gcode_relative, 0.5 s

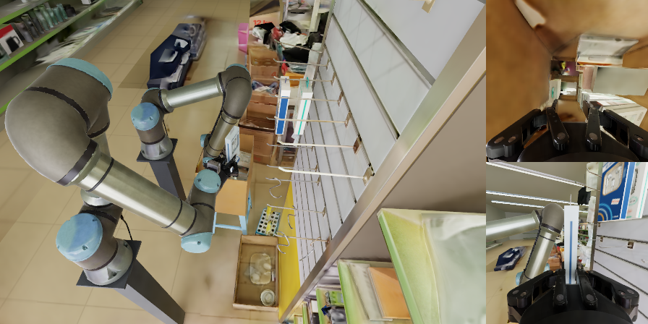R 388 120 1287, 33 93 -13, 94 -34 0, 19. L 334 447 807, 0 0 -100, 3 100 0, 57. Camera 477 -543 2009, -4 66 -75, 100 7 0

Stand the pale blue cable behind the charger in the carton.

T1 G91 G1 X0.0 Y0.0 Z0.0 A0.0 B0.0 C0.0 S0.3
T2 G91 G1 X60.1 Y19.7 Z126.3 A0.0 B0.0 C10.9 S55.9
